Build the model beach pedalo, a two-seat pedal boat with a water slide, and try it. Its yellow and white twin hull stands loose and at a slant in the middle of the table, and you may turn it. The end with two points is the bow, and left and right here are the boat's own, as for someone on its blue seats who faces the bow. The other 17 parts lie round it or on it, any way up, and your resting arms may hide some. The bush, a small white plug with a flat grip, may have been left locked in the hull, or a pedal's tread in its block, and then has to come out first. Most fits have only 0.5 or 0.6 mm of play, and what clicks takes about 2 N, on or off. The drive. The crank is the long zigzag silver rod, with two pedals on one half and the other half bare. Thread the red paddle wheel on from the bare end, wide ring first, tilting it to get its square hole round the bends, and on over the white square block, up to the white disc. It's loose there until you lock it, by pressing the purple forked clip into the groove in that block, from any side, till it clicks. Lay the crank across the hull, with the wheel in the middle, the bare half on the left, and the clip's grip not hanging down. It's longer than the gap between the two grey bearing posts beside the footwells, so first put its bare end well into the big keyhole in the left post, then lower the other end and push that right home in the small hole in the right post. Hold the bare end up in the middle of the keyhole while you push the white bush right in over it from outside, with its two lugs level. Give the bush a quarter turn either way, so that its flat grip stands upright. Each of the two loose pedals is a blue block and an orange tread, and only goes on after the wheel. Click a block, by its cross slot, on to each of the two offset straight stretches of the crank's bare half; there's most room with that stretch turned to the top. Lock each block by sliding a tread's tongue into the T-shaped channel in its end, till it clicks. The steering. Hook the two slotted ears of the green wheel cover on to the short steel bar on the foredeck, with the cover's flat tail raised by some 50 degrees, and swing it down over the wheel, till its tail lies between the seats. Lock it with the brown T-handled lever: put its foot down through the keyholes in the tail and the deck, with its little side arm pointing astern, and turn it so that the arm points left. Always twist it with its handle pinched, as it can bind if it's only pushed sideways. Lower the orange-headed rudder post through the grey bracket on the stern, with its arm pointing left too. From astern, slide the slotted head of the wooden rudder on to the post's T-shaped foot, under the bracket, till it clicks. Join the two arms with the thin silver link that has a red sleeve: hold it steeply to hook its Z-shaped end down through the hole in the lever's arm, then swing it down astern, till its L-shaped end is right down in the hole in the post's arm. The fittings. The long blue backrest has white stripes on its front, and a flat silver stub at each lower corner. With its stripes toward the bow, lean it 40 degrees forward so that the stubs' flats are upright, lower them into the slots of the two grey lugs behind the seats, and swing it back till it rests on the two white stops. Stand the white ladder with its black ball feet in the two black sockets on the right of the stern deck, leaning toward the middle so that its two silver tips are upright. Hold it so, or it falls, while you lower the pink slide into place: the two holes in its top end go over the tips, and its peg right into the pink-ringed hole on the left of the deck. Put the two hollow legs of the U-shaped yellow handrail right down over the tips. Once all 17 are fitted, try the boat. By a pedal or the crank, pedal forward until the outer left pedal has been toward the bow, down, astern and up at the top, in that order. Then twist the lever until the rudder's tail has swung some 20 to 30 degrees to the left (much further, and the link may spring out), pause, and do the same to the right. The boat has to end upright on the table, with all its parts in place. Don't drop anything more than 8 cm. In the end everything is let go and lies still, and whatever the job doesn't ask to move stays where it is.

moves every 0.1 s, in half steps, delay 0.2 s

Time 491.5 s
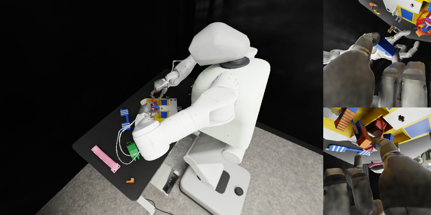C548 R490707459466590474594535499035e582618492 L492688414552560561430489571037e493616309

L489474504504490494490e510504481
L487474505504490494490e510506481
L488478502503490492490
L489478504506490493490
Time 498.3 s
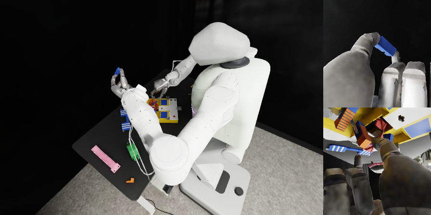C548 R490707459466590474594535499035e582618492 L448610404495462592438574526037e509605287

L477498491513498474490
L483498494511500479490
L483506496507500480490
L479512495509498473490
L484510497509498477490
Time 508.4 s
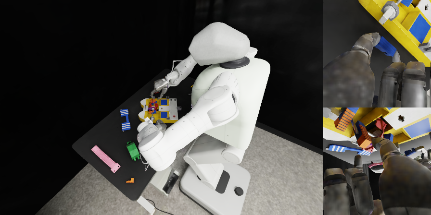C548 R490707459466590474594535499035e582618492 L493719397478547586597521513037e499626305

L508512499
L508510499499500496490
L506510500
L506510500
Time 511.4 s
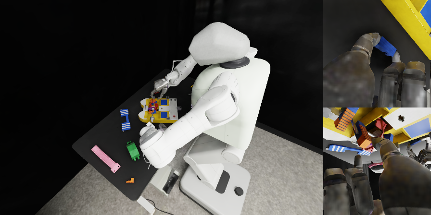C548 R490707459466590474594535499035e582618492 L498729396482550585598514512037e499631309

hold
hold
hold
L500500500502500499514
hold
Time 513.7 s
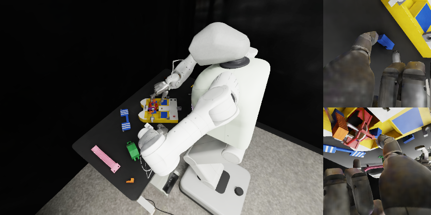C548 R493706447470593479595531502056e578614491 L494719388476549584597513520044e501623299

R505502473504500499500 L480484486500490500500
R505504474503500497500e481490488 L478484487500490500500
R503504475505498496500e481490488 L478484487500490500500
R502500478 L483486489501492502500
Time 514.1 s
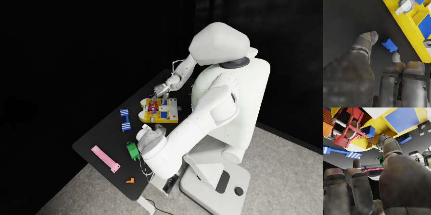C548 R494707441472594481596529503056e576614490 L490715385469549581595513528044e503621296

R504502477 L483488489500492500500
R503506475503500497500 L481486488500490500500
R505506473 L480484486498488501500
R503504473504498499500 L478484487498488501500
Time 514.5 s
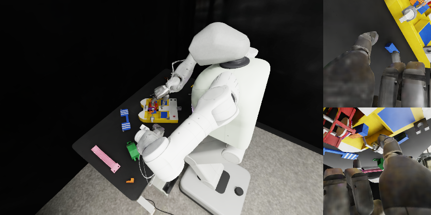C548 R494708436474595483596527505056e573613488 L486713383464549579593513534044e504619294

R503506475504498499500 L478484487501490502500
R505506473503498497500 L481484488501490502500
R506506472503498497500 L479484489500490500500
R504504477503500497500 L481488490500492500500
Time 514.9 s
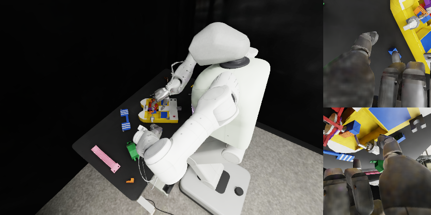C548 R495709431476596485597525506056e570613486 L482709380457549576590514542044e506616291

R503506480 L492494495
R503508475503500497500
R506508472
R506506470504498499500
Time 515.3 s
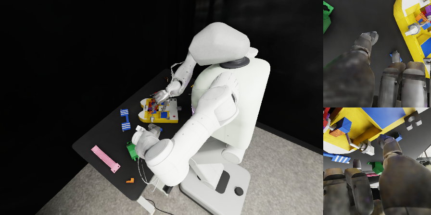C548 R496710426478597488597523507056e568614483 L480708379455549574588514545044e507615290

R505508473505498496500
R504508471
R504506471503500497500
R504504481
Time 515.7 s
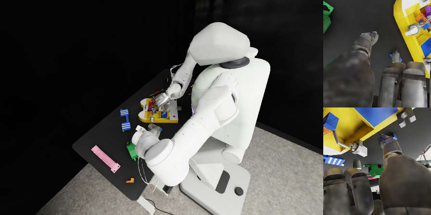C548 R497712420480597490597521508056e565615481 L480708379455549574588514545044e507615290

R504506481
R504510477504500499500
R505510473
R505508473503498497500
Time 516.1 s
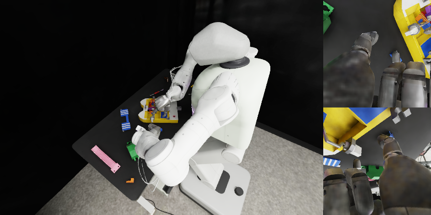C548 R498713416481598492598519509056e563616478 L480708379455549574588514545044e507615290

R505510474
R503510475503500497500
R503510475
R503506480502498499500e504524499
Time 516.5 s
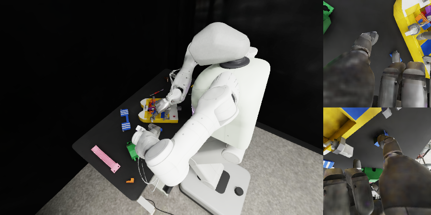C548 R499715411484598494598517510056e561618475 L480708379455549574588514545044e507615290

R504508483504498499500e509526501
R504510488
R503508484
R503508486501500497500
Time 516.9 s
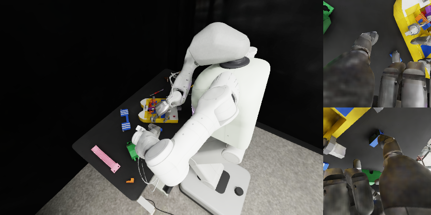C548 R499717407484599496598516511056e560622473 L480708379455549574588514545044e507615290

R501508487
R502506489e509526501
R502506489502500499500e514530503
R503508492
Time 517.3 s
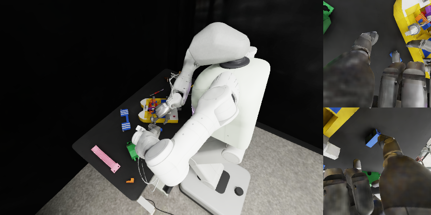C548 R500718404485599496598515511056e559623472 L480708379455549574588514545044e507615290

R502506493
R502504493
R502504493502500499500
R502504493e514526503
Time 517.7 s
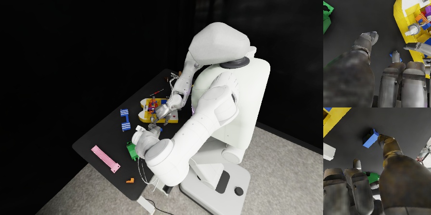C548 R500719402486599497598514511056e561628472 L480708379455549574588514545044e507615290

R502504493e517530506
R503506497
R500504496501498497500 Le507508495
R502504493 Le507508495
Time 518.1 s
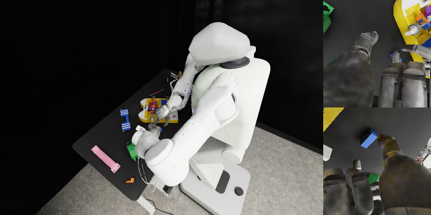C548 R500720401486599498598514511056e563631472 L480708379455549574588514545044e507615290

R502502493e513524501 L507506495
R500504494e519530504
R503508497
R502504495
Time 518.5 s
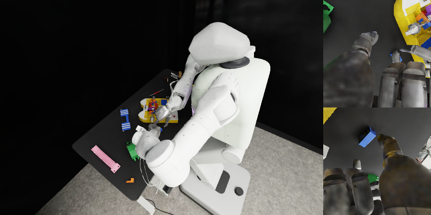C548 R500721400487599498598513512056e564634471 L480708379455550574588514545044e507616290

R502502495
Re508516499
Re509514501
hold
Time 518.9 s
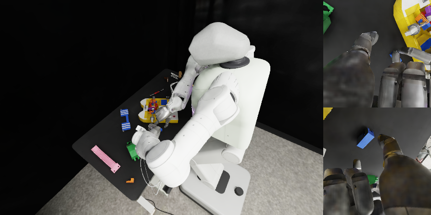C548 R501721399487599498598513512056e565636471 L480708379455549574588514545044e508616290

hold
hold
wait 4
R497508499502500499489
R496514500501498497489
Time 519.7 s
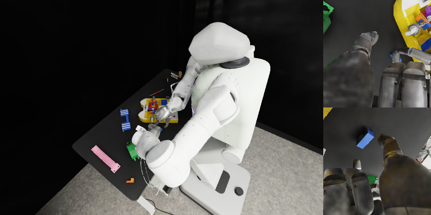C548 R501721399487599498598513512056e566637471 L480708379455549574588514545044e508616290

R497516499499496498495
R497516499e511522496
R497514499501498497500e513524495
R500514500
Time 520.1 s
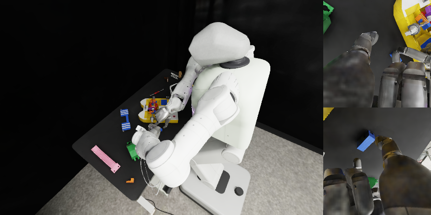C548 R500724399488599498598512514048e566639470 L480708379455549574588514545044e508616290

R497510499
R497508499
R497508499500498500500
R497508499e512518498
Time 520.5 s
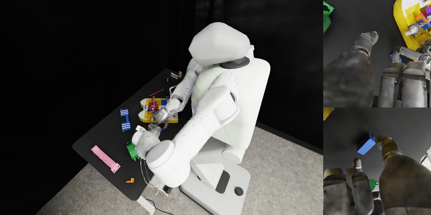C548 R499726399490599499598510514048e567642469 L480708379455549574588514545044e508616290

R499506498e516522498
R502508499
R500506500
R498506501
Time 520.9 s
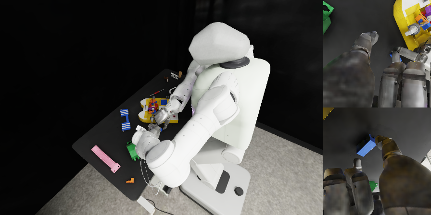C548 R499728399490599499598510515048e568644468 L480708379455549574588514545044e508616290

R498508501
R499508498e512516498
R499506498e514520497
R503508501
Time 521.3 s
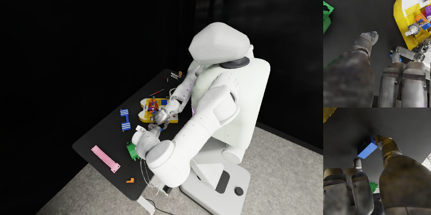C548 R499729398489599499598511515048e569645468 L480708379455549574588514545044e508616290

R501506502
R498506501500498500493
R499506498500498500493
Re509512496
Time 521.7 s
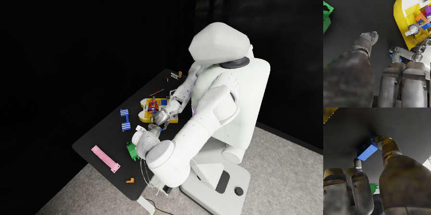C548 R499730399490599498598510515046e571648467 L480708379455549574588514545044e508616290

Re510510498
hold
hold
hold
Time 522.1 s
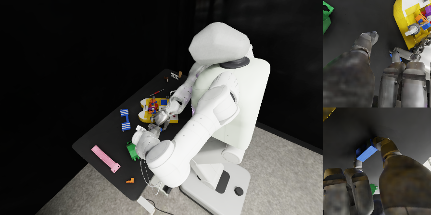C548 R499731398490599498598510516041e571649467 L480708379455549574588514545044e508616290

hold
R500500500500500500492
R500500500500500500492
R500496500
R498492501
R499486503500500500489
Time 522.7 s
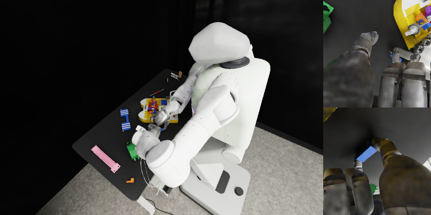C548 R499731398490599498598510516036e572649467 L480708379455549574588514545044e508616290

R501482502500500500489e511506507
R501478502500502500489e514506508
R502476499
R500484500
